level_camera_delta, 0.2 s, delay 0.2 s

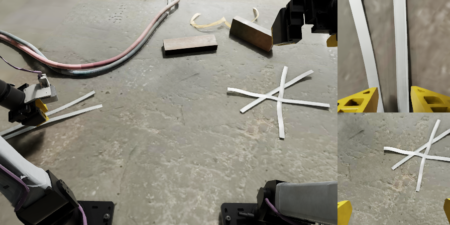R 258 250 337, -3 89 46, 100 4 -1, 94. L -391 528 360, 29 95 15, 40 3 -92, 33. Camera 564, -1 82 57, 100 1 0

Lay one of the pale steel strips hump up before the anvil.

L506501495498500497499
